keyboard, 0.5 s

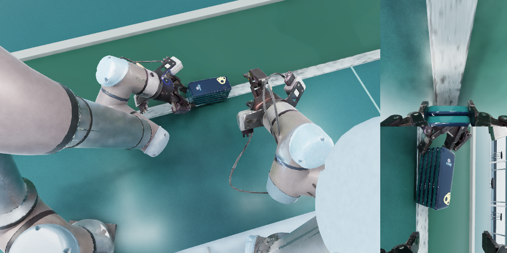R 149 629 379, -21 57 79, -16 -82 55, 87. L -27 733 406, 62 77 17, -27 0 96, 58. Camera 765, -3 92 38, 100 3 0

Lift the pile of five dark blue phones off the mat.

L> a1 f12 x14
